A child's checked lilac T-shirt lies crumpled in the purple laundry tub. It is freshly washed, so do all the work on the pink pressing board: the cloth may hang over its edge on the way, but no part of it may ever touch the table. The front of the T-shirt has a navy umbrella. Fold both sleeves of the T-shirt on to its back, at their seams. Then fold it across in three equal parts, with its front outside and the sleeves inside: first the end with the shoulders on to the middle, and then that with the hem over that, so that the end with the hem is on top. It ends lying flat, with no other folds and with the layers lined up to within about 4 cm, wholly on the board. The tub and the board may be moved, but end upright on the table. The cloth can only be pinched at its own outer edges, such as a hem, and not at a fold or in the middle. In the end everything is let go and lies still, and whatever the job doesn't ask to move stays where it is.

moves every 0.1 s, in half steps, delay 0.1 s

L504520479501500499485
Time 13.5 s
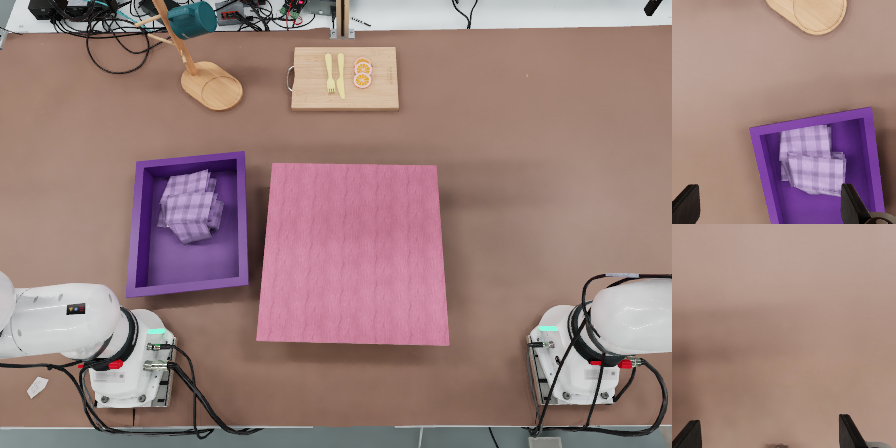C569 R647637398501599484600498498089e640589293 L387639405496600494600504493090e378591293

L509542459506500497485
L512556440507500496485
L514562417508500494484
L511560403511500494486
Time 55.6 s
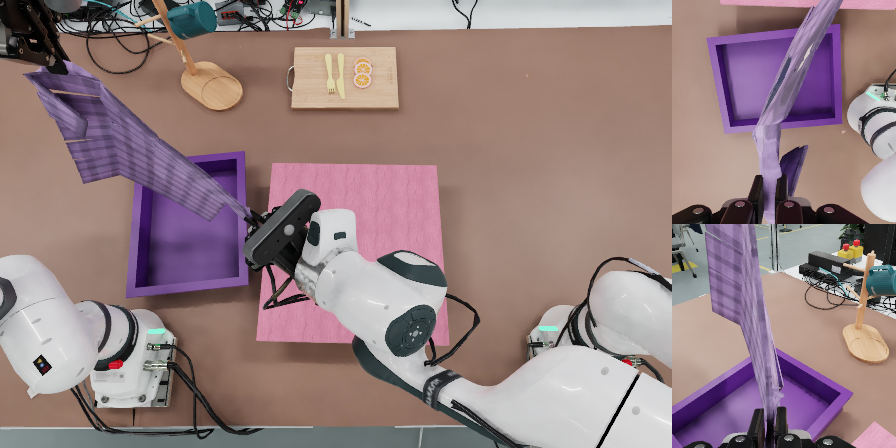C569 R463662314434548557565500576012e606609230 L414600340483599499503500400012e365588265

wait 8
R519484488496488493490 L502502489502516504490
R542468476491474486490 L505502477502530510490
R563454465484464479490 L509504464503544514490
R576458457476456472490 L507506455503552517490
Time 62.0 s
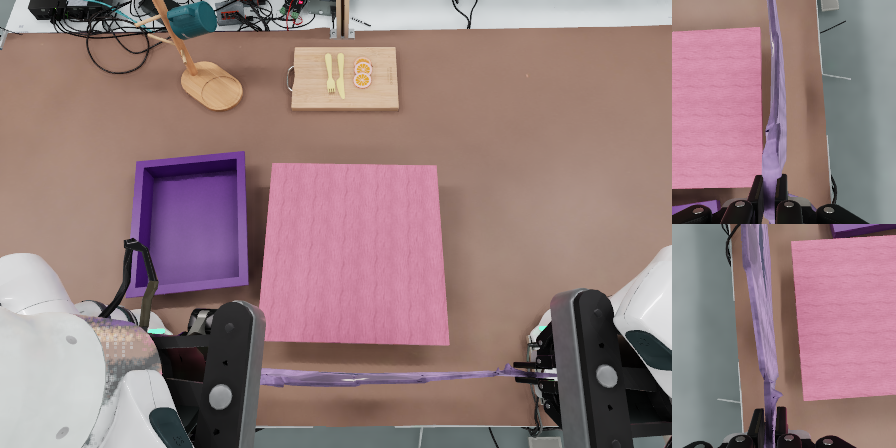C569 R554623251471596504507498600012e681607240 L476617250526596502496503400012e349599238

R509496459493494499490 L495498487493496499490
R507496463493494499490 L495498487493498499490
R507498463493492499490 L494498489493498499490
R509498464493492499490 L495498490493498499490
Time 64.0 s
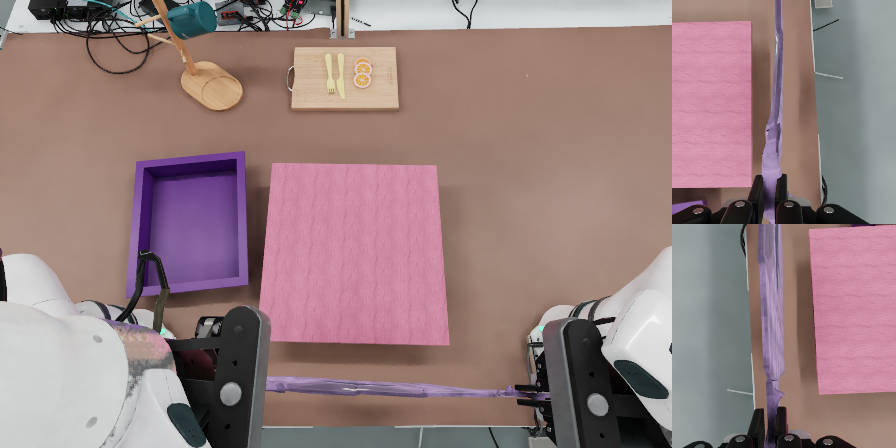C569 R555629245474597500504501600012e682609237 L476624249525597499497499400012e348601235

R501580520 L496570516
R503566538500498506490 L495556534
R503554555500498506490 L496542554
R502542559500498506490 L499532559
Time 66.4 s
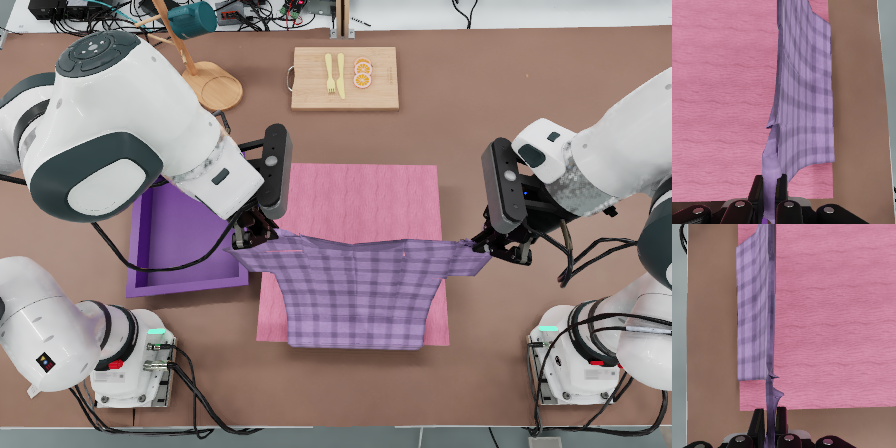C569 R557658300468594487504515599012e678604241 L475654306528595487499486401012e357594246

R489568564486498492490 L524556556480504503490
R486572564484498493490 L526558557480504503490
R488580571481498494490 L526562566479504502490
R486568558484496493490 L527550556483504503490
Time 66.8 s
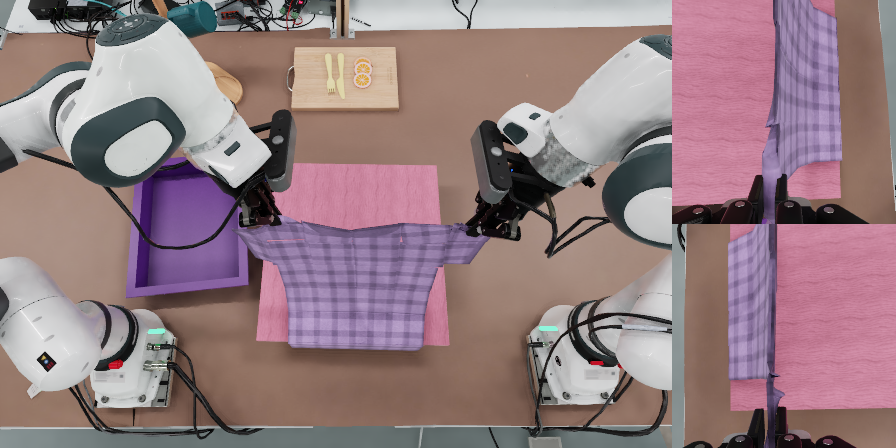C569 R558665309468593480504523597012e673599247 L474662314527594479498478402012e362591253

R485574557483496495490 L530554558480504503490
R481574559481496494490 L532558560480504503490
R479578566480498495490 L530564567477504504490
R479564554483498495490 L529554557482504505490
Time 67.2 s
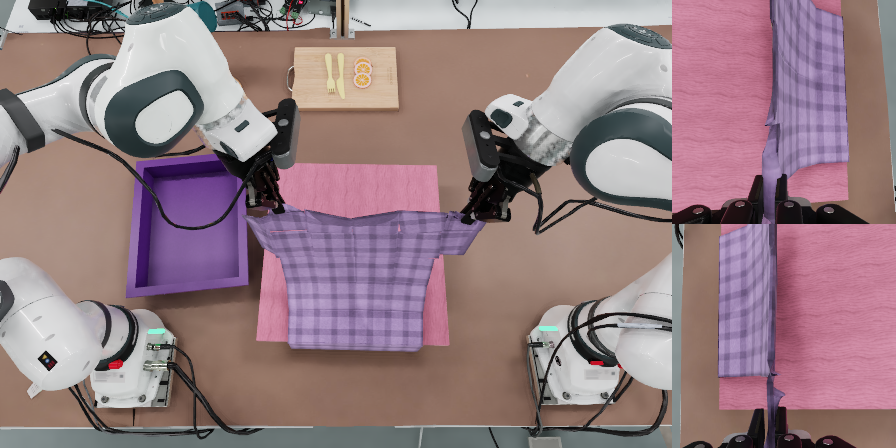C569 R559673317468591472504530595012e667594254 L475670323528592471498470405012e369588261

R479570557481498494490 L529560557480504503490
R478576559479496494490 L530564558479504505490
R478584564476496494490 L527572561476504505490
R479574552481496494490 L524562550479504505490
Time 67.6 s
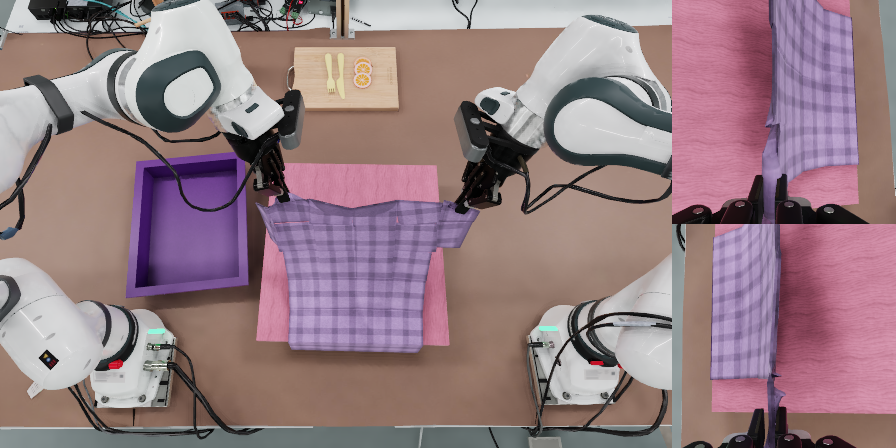C569 R558680325467588465504539592012e659590263 L476677331528589464498463407012e376588271

R480582553478496491490 L524566550476506505490
R482586552476496491490 L526572552473506505490
R482592554473494491490 L524578556470506505490
R486580544477494492490 L523568546476506505490
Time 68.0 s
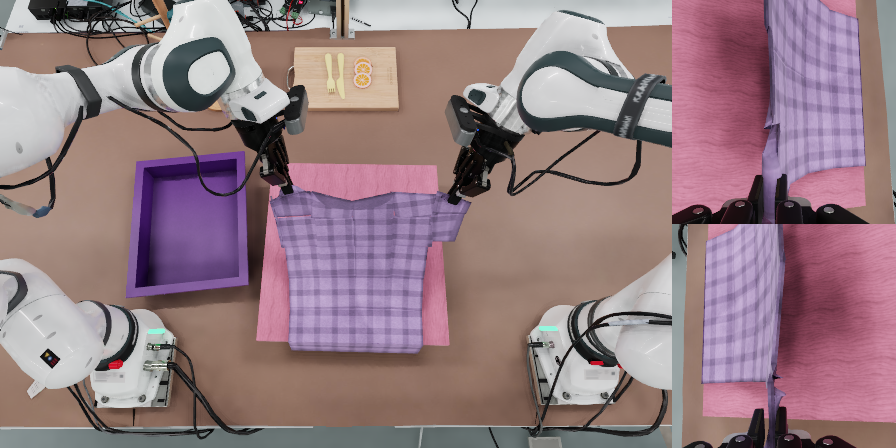C569 R558688333466584457503547588012e649588273 L476685339529585455498454411012e384589281

R487586546476494491490 L524574547475506506490
R486592544474494489490 L526578546475506506490
R487598549471494490490 L526586552472506507490
R488588539477494489490 L523574543476506505490
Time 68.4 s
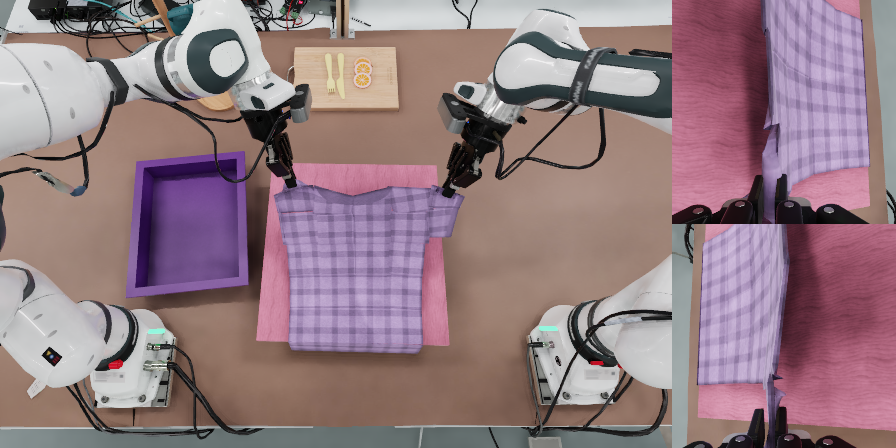C569 R557696340466578448503556583012e637588285 L477694346528580446498444417012e391592293

R489596541474494489490 L523580546475506506490
R489600541473494491490 L523584546473506505490
R490604546470492491490 L521592550470506505490
R493592537477492489490 L520580540476506505490
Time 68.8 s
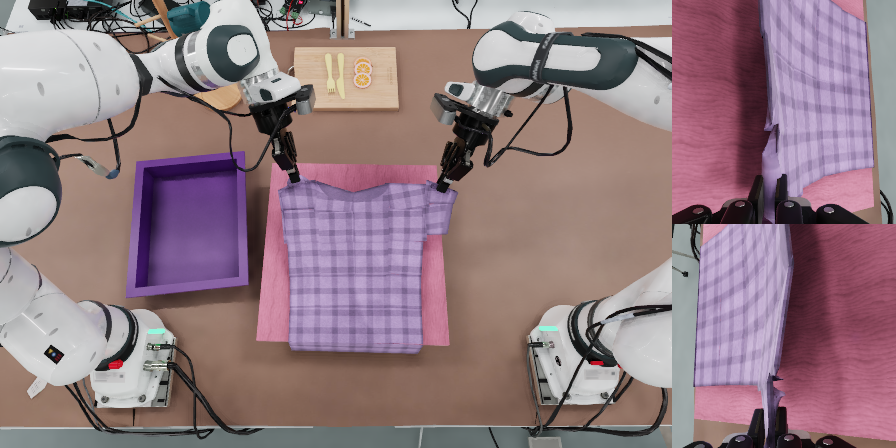C569 R557705347465572440502565576012e626592297 L477702353528573438499436423012e398599305

R490596543477492489490 L521584547476506505490
R490596546477492489490 L521584550475506506490
R489596547474494489490 L522584556475508506490
R490592554480494489490 L522580562480508506490e540618603
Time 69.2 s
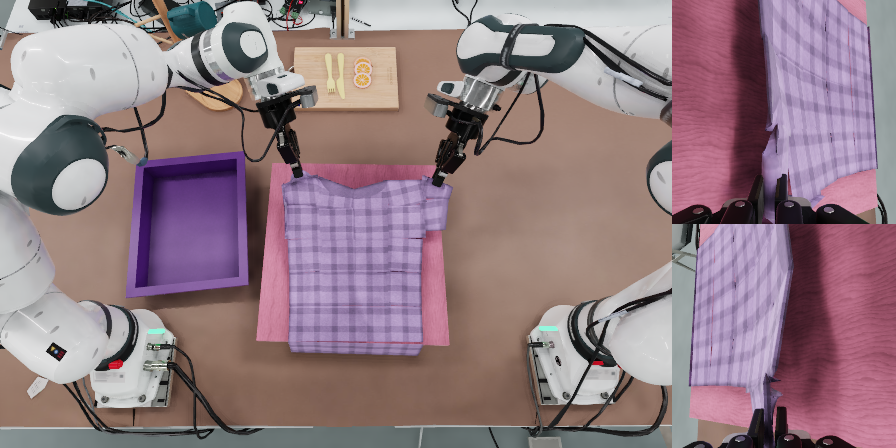C569 R557713355465565433502572569012e616599310 L478711360528567431499428430012e404608317

R490586554486492489490 L522574562486506506490e534612589
R490578546490492490490 L521564553490506505490
R488562524493492490490 L515550533493508507490
R488554516493492490490 L512542525495508509490
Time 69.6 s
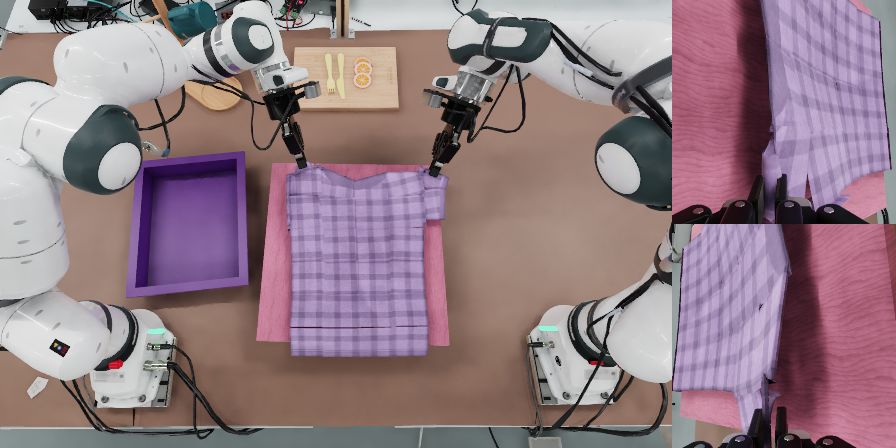C569 R557720365465562430502575566012e611608320 L479718370530562427497425434012e406619328

R488548507493492490490 L512540519496508510490
R486548506494494492490 L510542515498508511490
R487550505494494489490 L507544512496506513490
R490552502494494489490 L505546510496506513490
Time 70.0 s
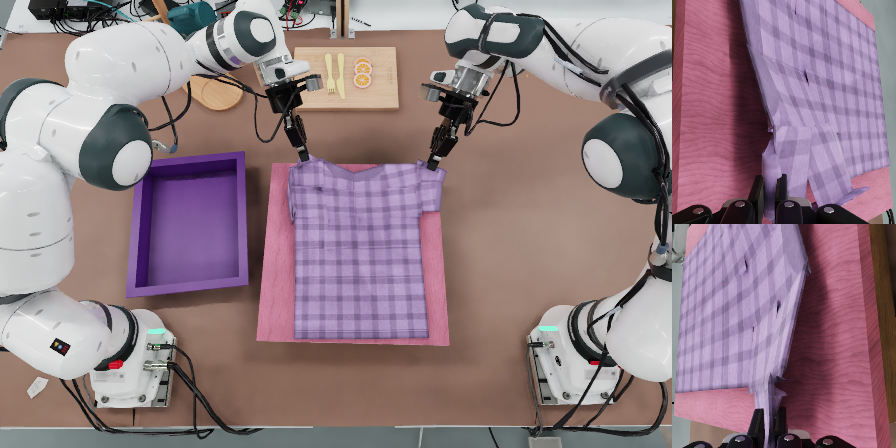C569 R557721369465562430501575566012e609611324 L480718375530562427496425434012e407624331

R490552499493494490490 L503546508496506513490
R490552499493494490490 L504546507496506513490
R489552498493494490490 L504546507495508514490
R488550492493494490490 L503544500495508514490
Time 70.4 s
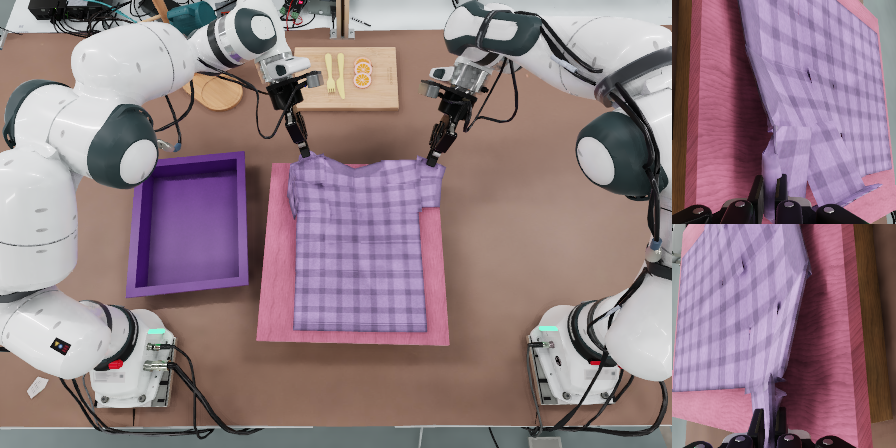C569 R557722372465562430501575566012e609613325 L481719378531562428496425434012e407627333

R488548486493494490490 L501544496495508514490
R490548482493494490490 L501542490495506514490
R489546479493494490490 L500540489496506513490
R491542480493494490490 L501538487498506514490
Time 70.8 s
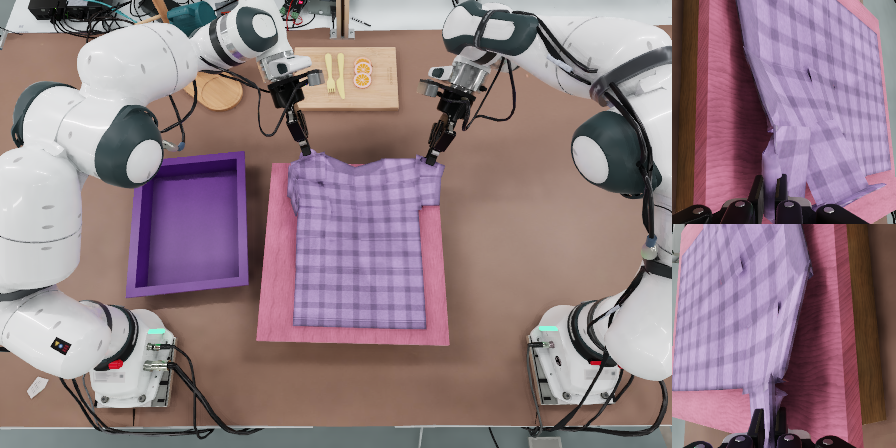C569 R556723373466562429501575566012e608615327 L481720379530561427496424435012e408629335

R495534487495496490490 L500538486498506514490
R500520494497498492490 L504534487498506511490
R501504499500498494490 L504528490497506509490
R506494500 L500520494499504504490
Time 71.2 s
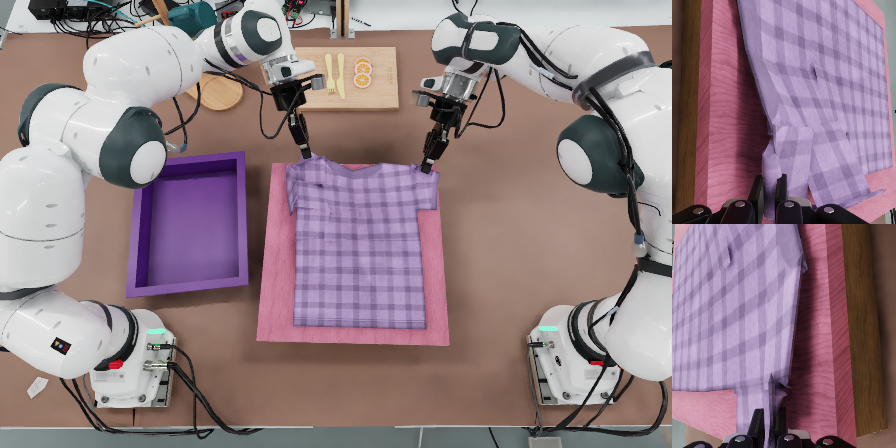C569 R555729371469560427502578563012e606619329 L481723378527562426498423436012e409631335

R507490501 L500510497
R510492498
R511494497 L497490503
R510496495 L497488503
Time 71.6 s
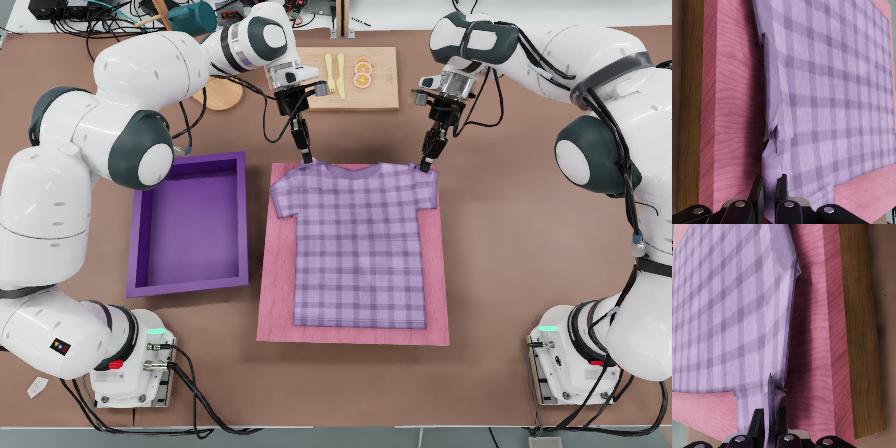C569 R554729372469561427502577563012e605619329 L482726378524561425498423436012e410634336

R508494494 L497490500
R505494494 L496492499
R503496494 L494494497
R503498494 L496494496
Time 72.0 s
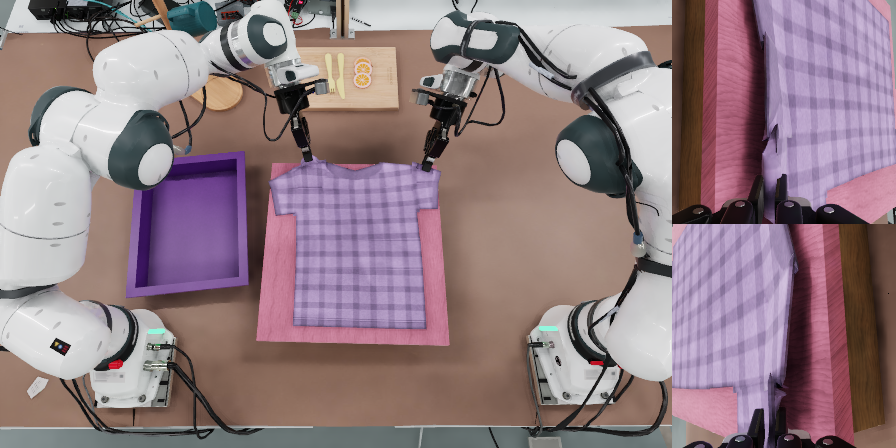C569 R555728372470561427502577564012e606619329 L482725378525562425498423436012e410634336

R501500493 L496494496
R503502494 L498496496
L498498493
L500500494
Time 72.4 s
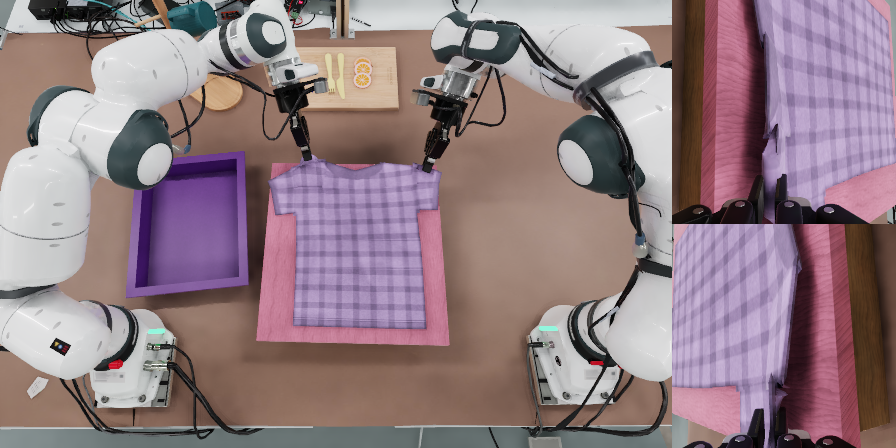C569 R556728371470561426502577563012e606618328 L481725378525562425498423436012e410634336

R500502503 L498500496
R499502504
R499502504
R497502503 L503502503
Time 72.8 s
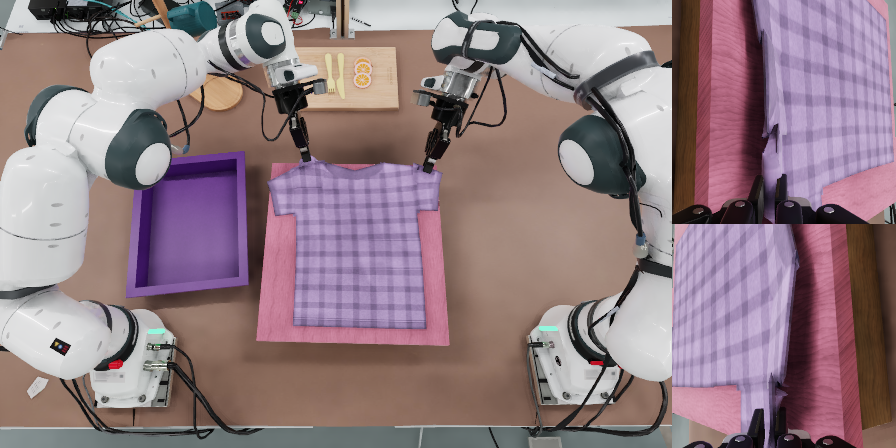C569 R556728370470561426502578563012e606618328 L481724377524561425498423436012e410633336

R497502503 L503502503
L504502504
L503502503
L503502503
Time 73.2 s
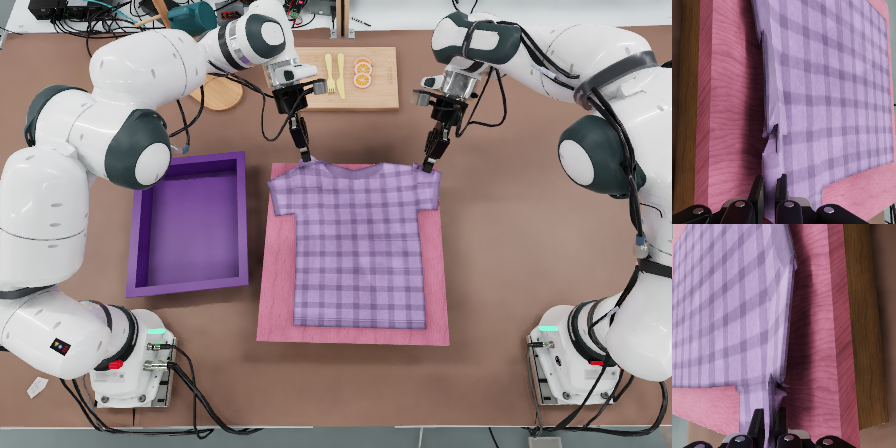C569 R556728371470561427503577564012e606618328 L481725377524562425498423436012e410633336

hold
hold
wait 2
R500500500500500500523 L503500500500500500524
R500500500500500500523 L503500500500500500524
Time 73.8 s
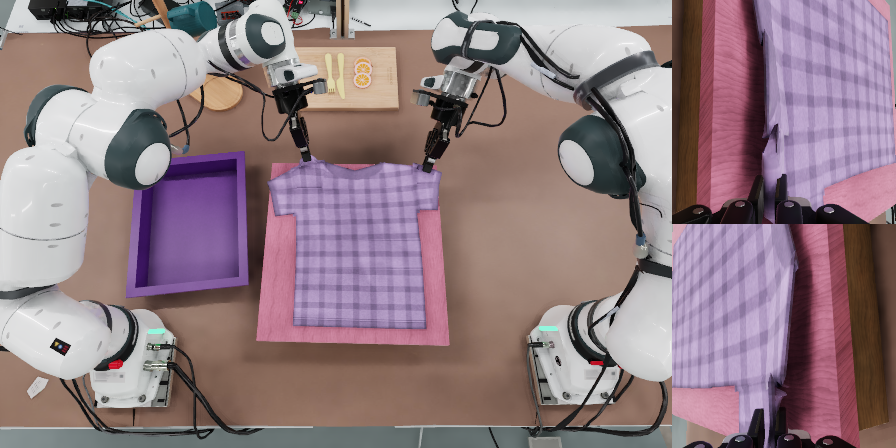C569 R556728371470561427503577564012e606618328 L481725378525562425498423436012e410633336

R500500500500500500523 L503500500500500500524
R500500500500500500513 L503500500500500500514
hold
hold
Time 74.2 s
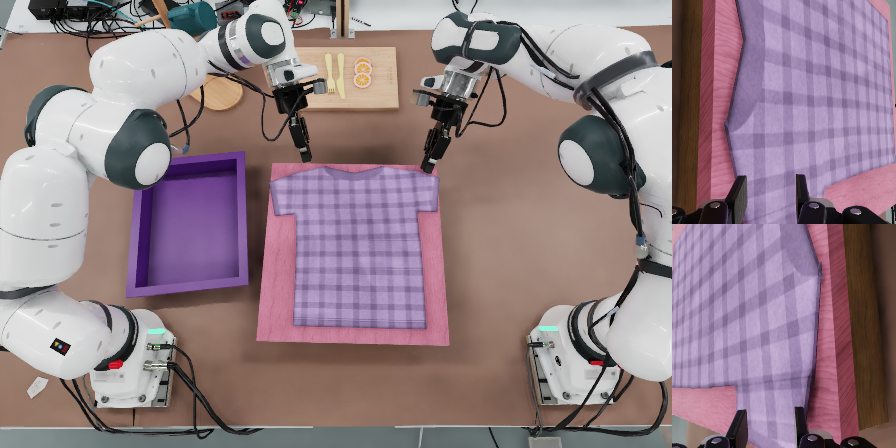C569 R556728371470561427503577564035e606618328 L481725378525562425498423436035e410633336

hold
hold
hold
hold
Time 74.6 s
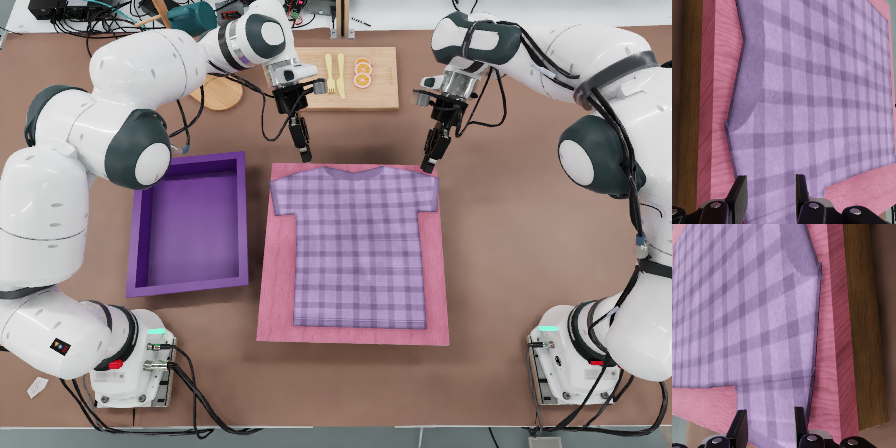C569 R556728371470561427503577564034e606618328 L481725378525562425498423436035e410633336

hold
hold
R501486523510500495500 L502484521510500504500
R500470544520502491500 L501468545520500508500
R501440540532500486500 L498438540534500513500
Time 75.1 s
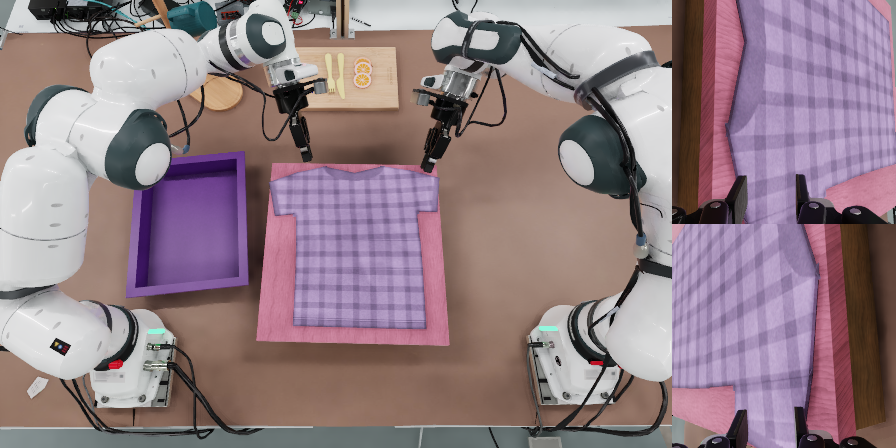C569 R556728372471563428503576565034e606617327 L482724379525563426498424435035e410632335

R501414525539502482500 L489416526543502518500
R501420501535514478500 L479426502539490526500
R504436479526526478500 L470446480529476527500
R510464466516536477500 L458476466519464529500
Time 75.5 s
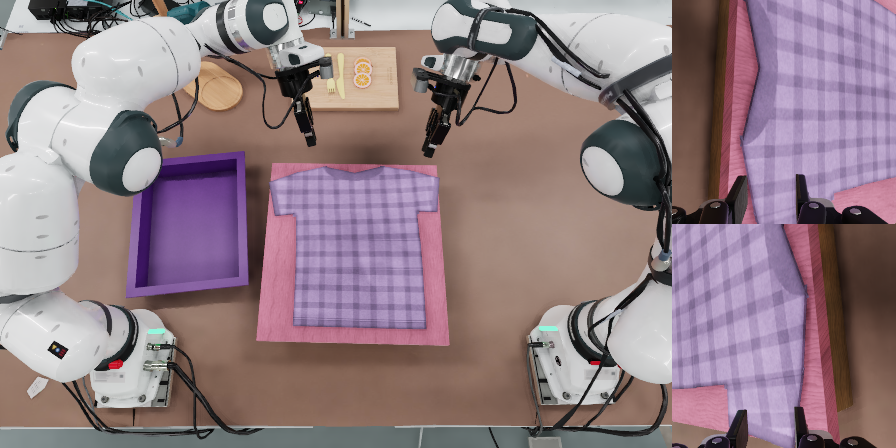C569 R555718378475577442510562578034e608609320 L484714384524576440504437422035e410623329

R517486464509542478500 L449500461512458528500
R519498468506546479500 L448510456509456528500
R517500470505548477500 L452512455509454528500
R516498471505550477500 L456508453511454527500
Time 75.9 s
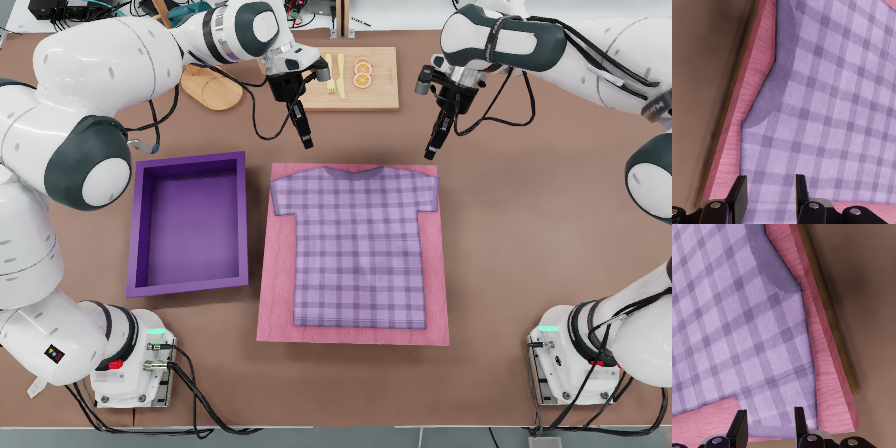C569 R555715374473584453531554578034e613600309 L481712381526583450528444422035e407611319

R513494468508550477500 L459504453511454527500
R512492470508548477500 L459500453509454525500
R512490467508548480500 L458500455509454525500
R513490468508548480500 L458500457511454527500
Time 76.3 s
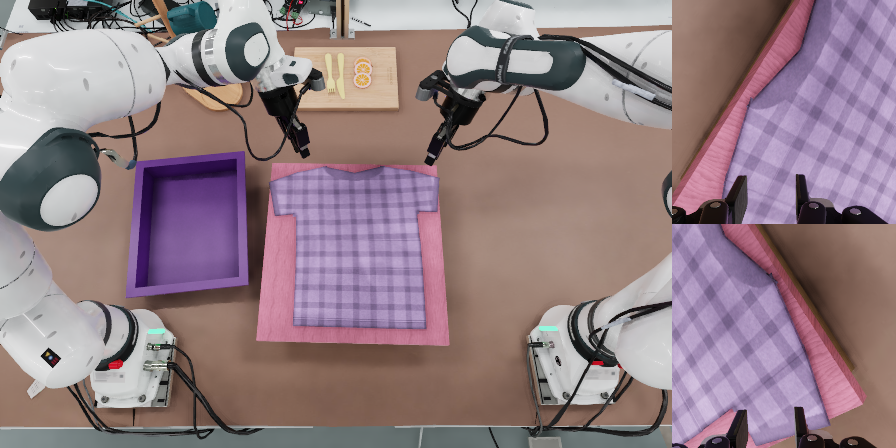C569 R556716371473589463554546570034e618595302 L478714376528587460552451430035e403603309

R515490470508550480500 L456500459511454527500
R513492471508550480500 L459500459511454527500
R512492470506550481500 L459498459512454525500
R510492471506550481500 L459498462512454525500
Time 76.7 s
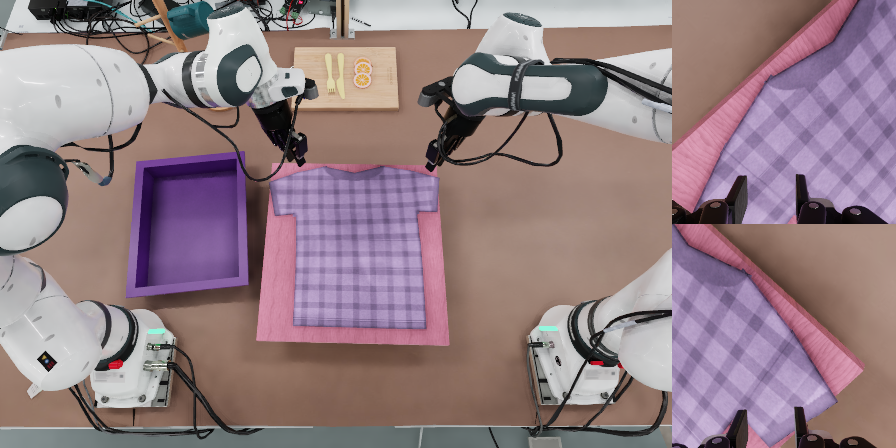C569 R558716368475593473573536558034e624591295 L475715371526592470572461443035e399597301

R510492471506550481500 L461498463512454525500
R508492471508550480500 L461496463511454524500
R506492473508550480500 L462496464511454524500
R506492473508550483500 L464496466512454522500
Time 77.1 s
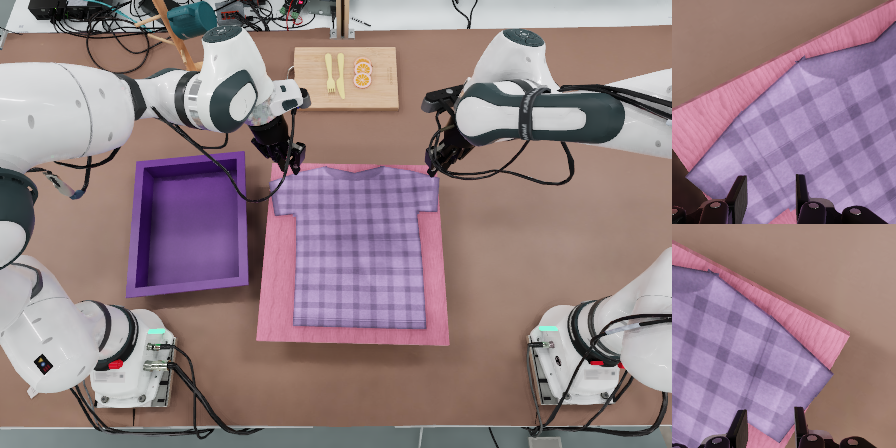C569 R559717364480597483588525540034e629589290 L471716365521596480588472462035e395593294

R506494473508550483500 L465496467513454524500
R508496474508550483500 L466494466512454522500
R509496476509550481500 L469494466512454522500
R508494477508548483504 L471492467512458519504
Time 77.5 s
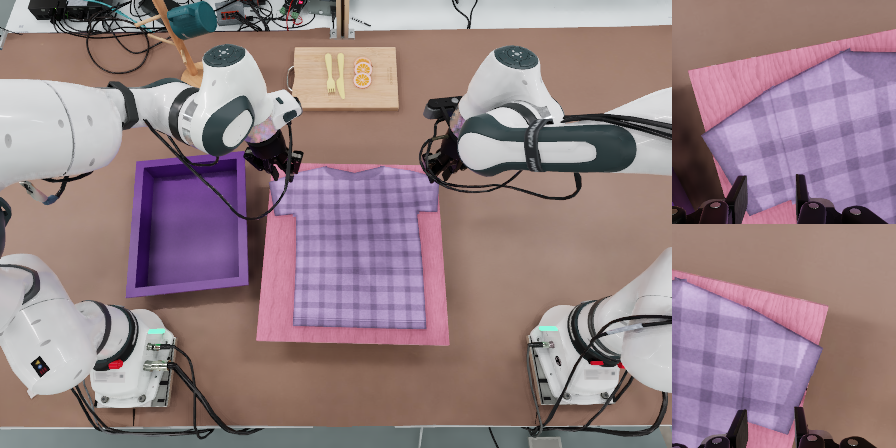C569 R560717360487599491597514519034e632588287 L467717360514598489597484484035e392591289

R509494481507542484500 L474492473512464519500
R509494487505538489500 L477492478510470515500
R510492495504528493500 L483490486509480511500
R511492500504526493500 L484490491507482510500
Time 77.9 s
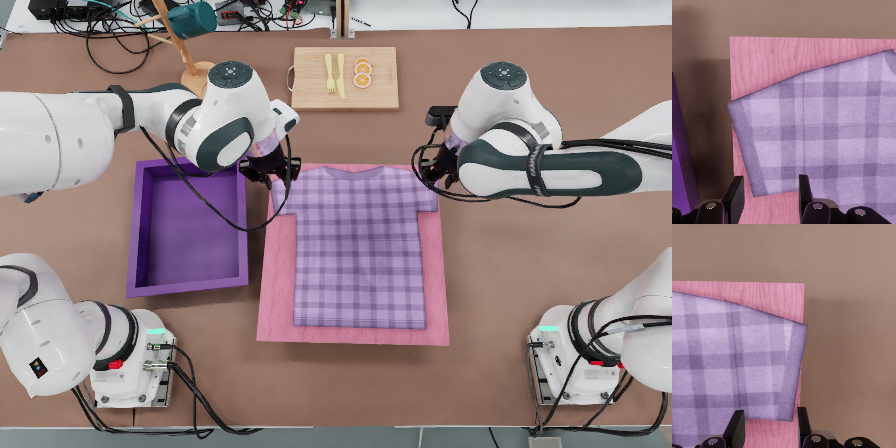C569 R560718356494600496600506501038e634588284 L464718356507600494600493502039e389590286

R511492500505526491500 L484490491509480511500
R513494498505528489500 L483492489510478512500
R511494494504528490500 L485490486510478512500
R511494497503522491500 L488488489507486510500
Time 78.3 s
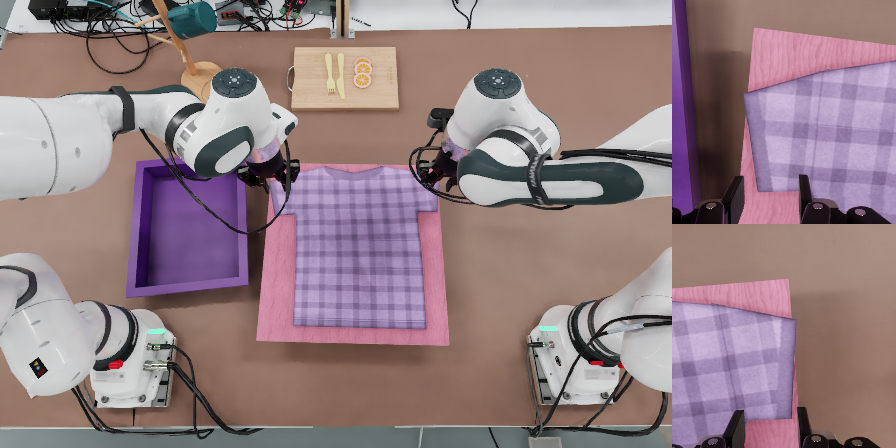C569 R560718355498600499600502491038e634588284 L463718354503600496599497513039e388590285

R513492501501514496500 L489488495507492507500
R514490505501510496500 L489486500506496505500
R513490507500508497500 L489486503504498504500
R513488507500508497500 L490486502504500504500
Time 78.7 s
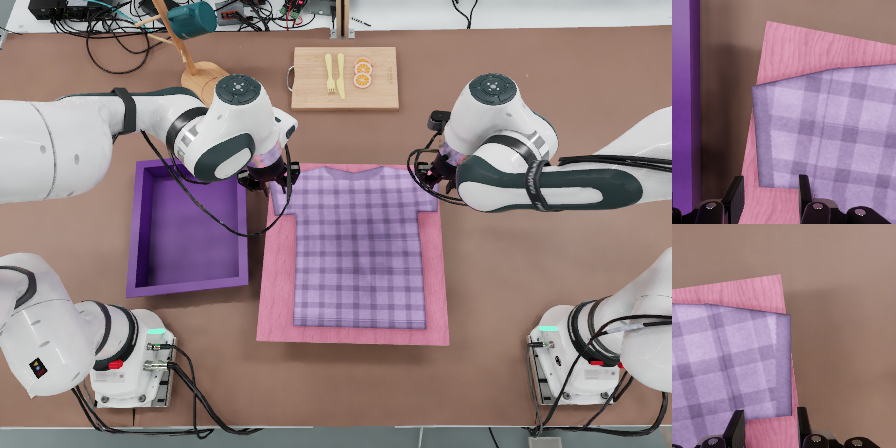C569 R560719354499600500599501487038e634588283 L463718353501600498598499518039e388589284

R511490505500508497500 L492486503504500504500
R510490504500506497500 L492488500
R507492501 L493490499
R503494500 L494494497
